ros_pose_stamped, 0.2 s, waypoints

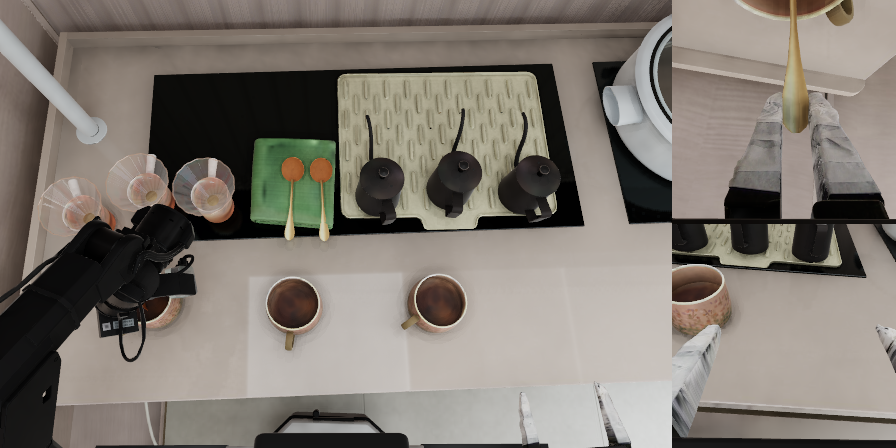R 130 -322 136, 98 7 -17, 7 -100 4, 101. L 259 321 127, -1 51 -86, -97 -20 -11, 17. Camera 154 -1 853, 30 -1 -95, 0 -100 1
right_pose: {position: {x: 0.1298, y: -0.3217, z: 0.1356}, orientation: {x: -0.765, y: -0.040, z: -0.642, w: 0.010}}
right_gripper: {position: 0.1010}
left_pose: {position: {x: 0.2594, y: 0.3210, z: 0.1270}, orientation: {x: -0.756, y: 0.598, z: 0.169, w: 0.205}}
left_gripper: {position: 0.0166}

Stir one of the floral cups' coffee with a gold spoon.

left_pose: {position: {x: 0.2514, y: 0.3354, z: 0.1247}, orientation: {x: -0.805, y: 0.556, z: 0.131, w: 0.158}}
left_gripper: {position: 0.0000}
